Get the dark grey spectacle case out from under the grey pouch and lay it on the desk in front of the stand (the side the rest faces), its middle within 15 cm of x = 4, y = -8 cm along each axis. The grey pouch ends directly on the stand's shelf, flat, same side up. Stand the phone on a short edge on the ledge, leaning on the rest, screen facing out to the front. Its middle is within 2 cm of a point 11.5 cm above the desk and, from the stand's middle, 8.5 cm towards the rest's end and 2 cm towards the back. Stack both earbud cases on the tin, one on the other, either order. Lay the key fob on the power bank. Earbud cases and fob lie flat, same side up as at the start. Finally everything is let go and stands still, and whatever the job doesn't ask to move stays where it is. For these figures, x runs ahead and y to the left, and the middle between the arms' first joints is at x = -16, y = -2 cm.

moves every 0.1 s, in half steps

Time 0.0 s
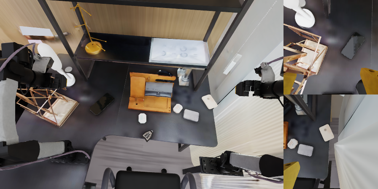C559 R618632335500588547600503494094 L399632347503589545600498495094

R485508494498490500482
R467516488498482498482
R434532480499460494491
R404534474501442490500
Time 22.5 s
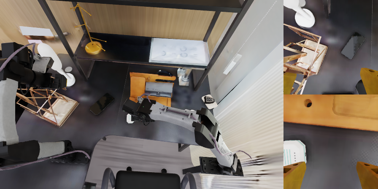C559 R501696330500595532600500501075 L399632347503589545600498495094

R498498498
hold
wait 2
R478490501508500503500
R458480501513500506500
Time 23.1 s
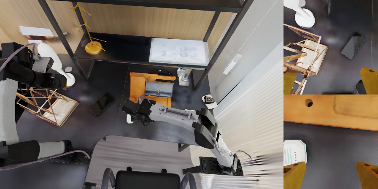C559 R500696330500594534600499501075 L399632347503589545600498495094

R430484500525500507500
R409488499535498506500
R413496504538500503500
R422498509536502502500
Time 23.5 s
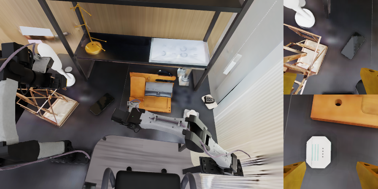C559 R486698327497588547600500505075 L399632347503589545600498495094

R459512519526504499500
R491524525519504496500
R498524530510504499500
R500524530506504501500
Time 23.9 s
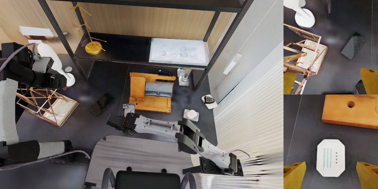C559 R482701329497584555600501504075 L399632347503589545600498495094

R503530525
R505534523502502496500
R508526521
R512514520
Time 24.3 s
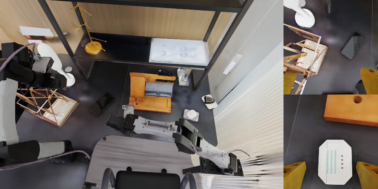C559 R481705329497583555600501504075 L399632347503589545600498495094

R512506518
R512504518
R510504517
R510504517
R510504515
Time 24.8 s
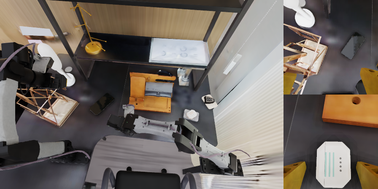C559 R482706330498583556600500503075 L399632347503589545600498495094

R507502511
R503502504
hold
hold
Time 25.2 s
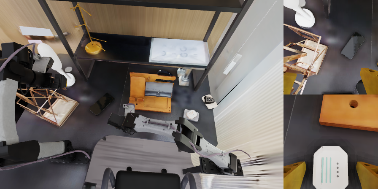C559 R482706332499583556600500503075 L399632347503589545600498495094

hold
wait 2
R498500500500500502460
R498500500500500502460
R500500498500500500480
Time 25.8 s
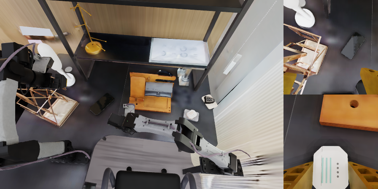C559 R482706332498583556600500503046 L399632347503589545600498495094

R500500498500500500489
R500500498500500500489
R500500498500500500489
R492466501501500506490
R483432504503500510490
R505406505503506510490
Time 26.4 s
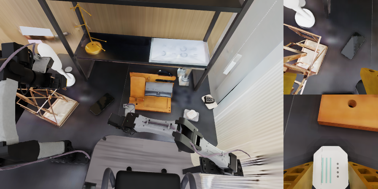C559 R483705331500583555600497503046 L399632347503589545600498495094

R519382506505512511490
R571376511504530515490
R610368519508546519490
R650376526510558519490
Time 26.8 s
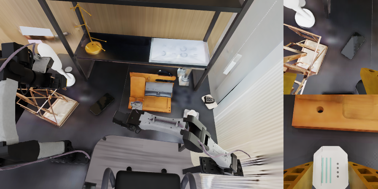C559 R498697331511584553599493491046 L399632347503589545600498495094

R668398528512564516490
R677422521510566513490
R675436517511568511490
R675444515510568513490
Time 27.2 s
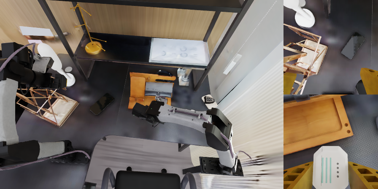C559 R529690334529583547591492459046 L399632347503589545600498495094

R673448517512568514490
R675456515513568512490
R674464513513566512490
R660472509511560509490
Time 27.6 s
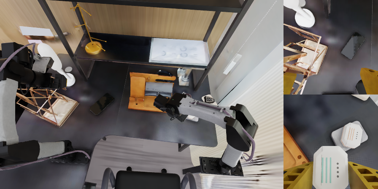C559 R560688336544583535570493429046 L399632347503589545600498495094

R646474510511554509490
R596506508509538507490
R556536505507524505490
R520538500507512505490
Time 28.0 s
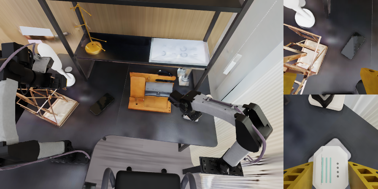C559 R576692337549583527555495417046 L399632347503589545600498495094

R508528499506506503490
R504516502506504503490
R503510504506504503490
R503502504504504502490
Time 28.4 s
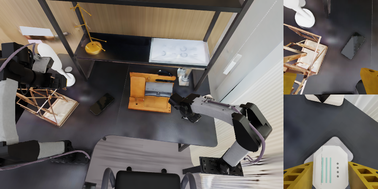C559 R577696336548583528554497416046 L399632347503589545600498495094

R503498504
R502496504
R502496504
R502494504
R502494504
R500494504
R500494504
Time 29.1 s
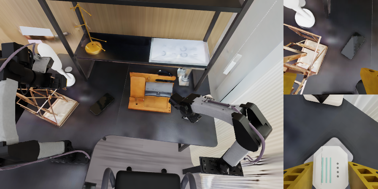C559 R577696336549583528553497415046 L399632347503589545600498495094

R498496504
R498496504
R498494504
R498496504
R498496504
R498496504
R498496504
R498496504
R498496504
R498496504
R498496504
R498496504
R498496504
R498496504
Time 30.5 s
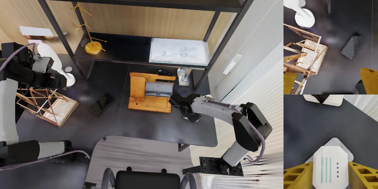C559 R577696337548583528553498415046 L399632347503589545600498495094

hold
hold
hold
hold
R500500500500500500530
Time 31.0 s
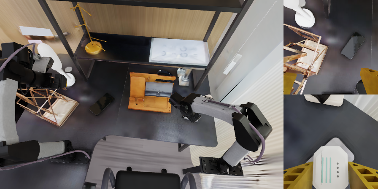C559 R577696337548583528553498415051 L399632347503589545600498495094

R500500500500500500530
R500500500500500500518
hold
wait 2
R488476503504498502500 L512506497502504502500
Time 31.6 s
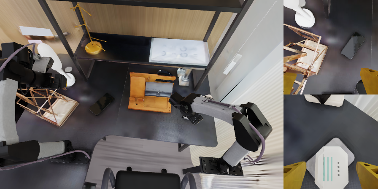C559 R577695337548583529553499415074 L399633347503589545600499495094

R475452507509498507500 L527512495502508504500
R472430499505490505508 L559520499505520509500
R476418485500482502508 L583520500512528514500
R487444472492456499500 L613528502516538520500
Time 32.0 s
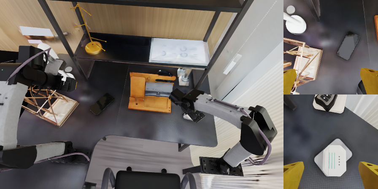C559 R575685338545583532556502417081 L411636348507588547598504479094

R498474468486432496500 L629536502517542524500
R506488466481410494500 L636542504519544526500
R506494465475394489500 L634544506521542529500
R498492468471384490500 L632544508520542531500
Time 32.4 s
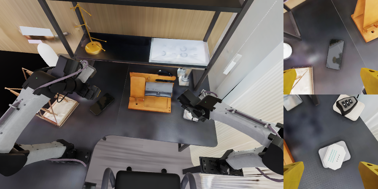C559 R574677336527584548584504445081 L439642349515583554585518450094

R496494467471378490500 L634550512520542533500
R490500467471374490500 L635558516520544535500
R484506462471370490500 L635558514520548535500
R476504465475378493500 L637554515522550537500
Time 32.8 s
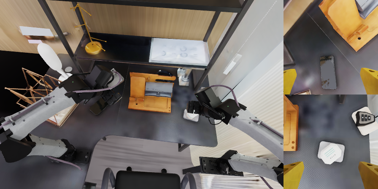C559 R576672334503587549600499496081 L465651350520579558564534431094

R469500470480386498500 L639554513522552537500
R469510470482410500500 L647544516524554535500
R472514468484430502500 L653530519529556530500
R471510474487452505500 L657522519529558528500
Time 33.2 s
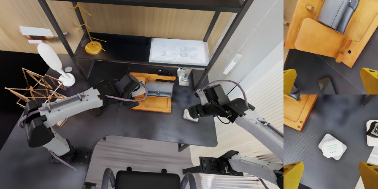C559 R575672331488590541594497534081 L491662352526577559535549420094

R476506481491470507500 L657526517529560530500
R480504485493482507500 L653528517527560529500
R483504488493488507500 L647530516525558527500
R485504488493490507500 L613536528520542521500
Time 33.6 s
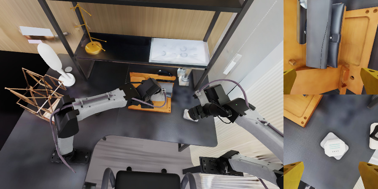C559 R574672330485591539591497541081 L516670354532575558503561421094

R485504488493492507500 L586540541514528514500
R487502492495494505500 L554536537509516507500
R491502495498496504500 L539526529506512503500
R494502497 L524510519504508500500
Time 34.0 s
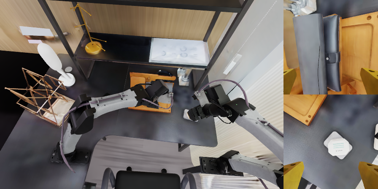C559 R573672329482591536590500544081 L524677358533574558492564423094

L516496514504504497500
L510492513
L509494511
L505496511
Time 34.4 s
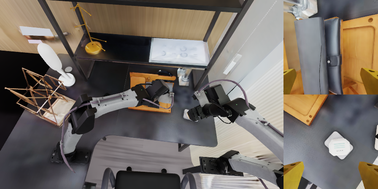C559 R572672329481591536590501544081 L525677358535573558491564424094

L505496511
L505496509
L505498507
L504500502
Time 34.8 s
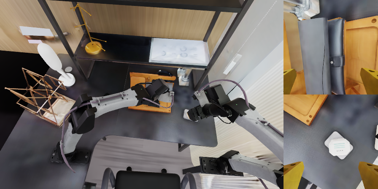C559 R572672329481591536590501544081 L525676360535573559492565425094

hold
hold
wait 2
L501506510
L502514520
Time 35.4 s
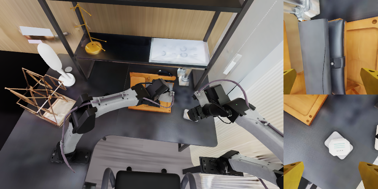C559 R572672329481591536590501544081 L526676360536572559492565425094

L502524532500498498500
L501530538
L499530528
L500526516
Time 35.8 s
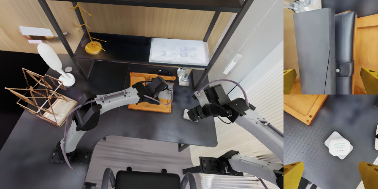C559 R572672329481591536590501544081 L526681367535572560494565425094

L501522506
L500526502498500502500
L498524502
L498520504500500504500
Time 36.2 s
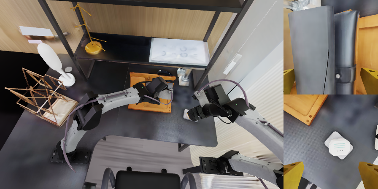C559 R572672329481591536590501544081 L527683368536572560494566425094

L500512502
L500510500
L498508498
L498508498
L498508498
L498508498
L498508498
L498506498
L498506498
L498506498
L498506498
L498506498
L498506498
L498506498
L498506498
L498506498
L498506498
L498506498
L498504498
L498504498
L498504498
L498504498
L498504498
L498504500
L498504500
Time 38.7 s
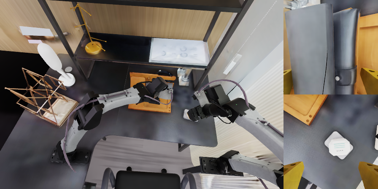C559 R572673329481591536590501544081 L527684368536572560494566425094

L504494500496500498491
L508484501493498495491
L506486499486500496495
L504490497482500498500
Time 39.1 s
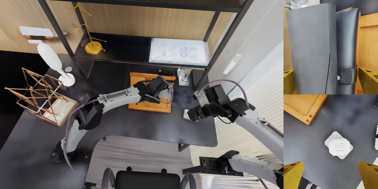C559 R572673329481591536590501544081 L527683368534574558493564423086

L503492494478500497494
L505494493476500497494
L505496491476500497500
L506496487474502495500
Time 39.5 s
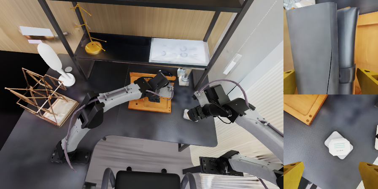C559 R572673329481591536590501544081 L526683368532579551492556418082

L506498485476502495500
L508500485478500495500
L510500487483500494500
L509502489487500494500
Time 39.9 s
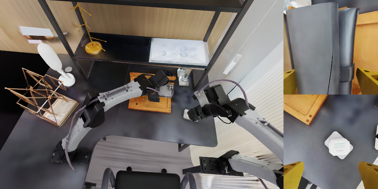C559 R572673329481591536590501544081 L526682367532583547491552415082

L509502489489500493500
L509502489489500493500
L507504489489500495500
L507502489491500495500
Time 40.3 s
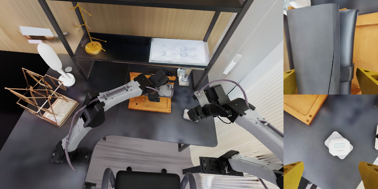C559 R572673329481591536590501544081 L526683367532584544492549413081

L507502491493500495500
L504500497
L502486504
L501486506
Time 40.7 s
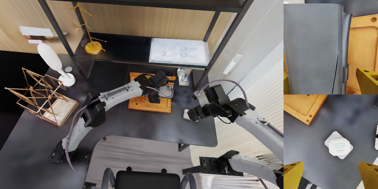C559 R572673329481591536590501544081 L526685365533585540493545411081

L501486506
L501486506
L499486506
L499488506
L499488506
L499488506
L499488506
L500488504
L502490504
L502490504
L502490502
L502490502
L502492502
L502492502
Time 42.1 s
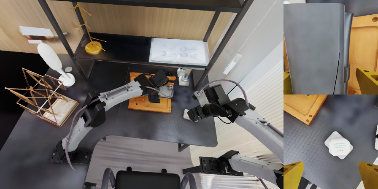C559 R572673329481591536590501544081 L526684366533585541493546411081

L500492500
L500496500
hold
hold
L498498500500500500464
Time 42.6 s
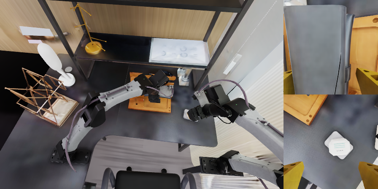C559 R572673329481591536590501544081 L526684366533584542493546412072

L500498498500500500464
L498500496498502502483
L498502496498502502492
L498502498500502502493
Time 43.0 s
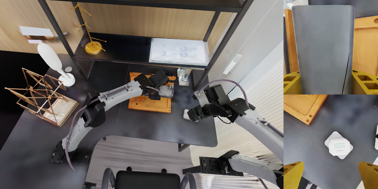C559 R572673329481591536590501544081 L526683366534584542493547412053

L498502498500500502493
L501490494
L501480492
L500466480
